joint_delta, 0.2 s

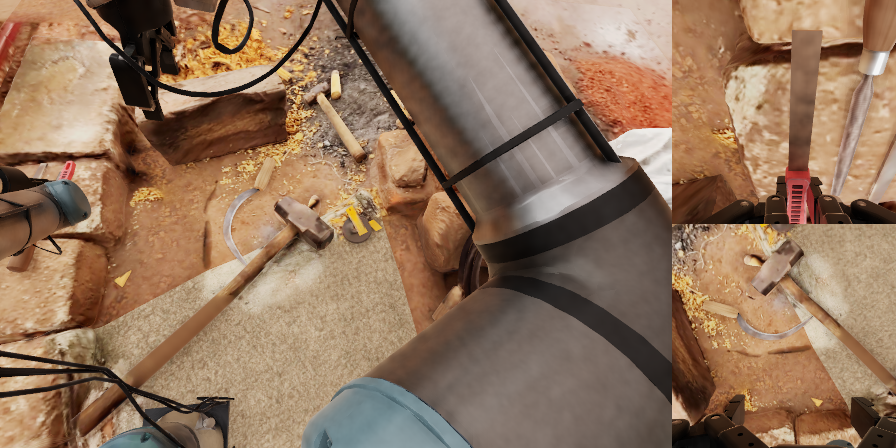R joints 118 -73 57 -79 -84 -57, 474 188 509, 1 14 -99, -100 8 0, 87. L joints 113 -68 116 -166 -104 23, 555 560 178, 52 -4 -85, 7 100 0, 20. Camera 87 4 844, 45 -11 -89, -10 -99 7

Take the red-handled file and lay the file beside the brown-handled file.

R500500500500500500501 L500511504485500500480
